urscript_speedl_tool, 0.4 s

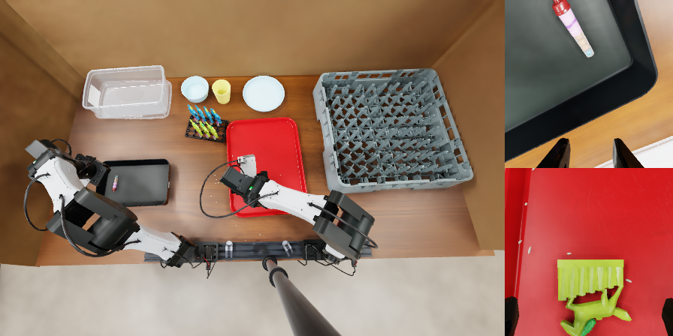R -13 837 230, -6 87 49, 99 -1 13, 87. L -521 775 245, -5 95 30, -88 -18 43, 28. Camera 895, 0 95 31, 100 0 0

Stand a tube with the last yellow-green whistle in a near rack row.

speedl(in_tool([0.000, 0.000, 0.000, 0.00, 0.00, 0.00]), a=5) # right
rq_move(15) # right
speedl(in_tool([0.059, -0.009, 0.069, 0.08, 0.11, -0.35]), a=5) # left
rq_move(176) # left
